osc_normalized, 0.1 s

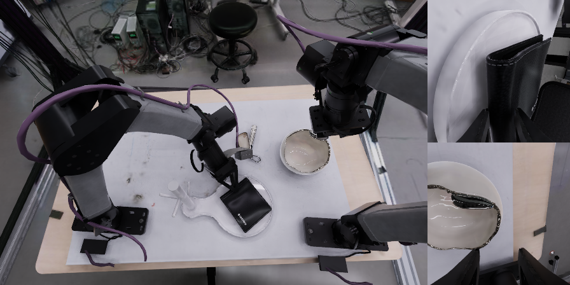R 215 -255 165, -1 -33 -94, 2 -94 33, 32. L 106 -22 34, -59 -54 -60, -46 -38 80, 19. Camera -35 7 616, 43 5 -90, 6 -100 -3

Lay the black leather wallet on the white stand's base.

[0.000, 0.000, 0.000, 0.000, 0.000, 0.000, 0.28, 0.002, -0.003, 0.002, -0.002, -0.002, 0.005, 0.71]
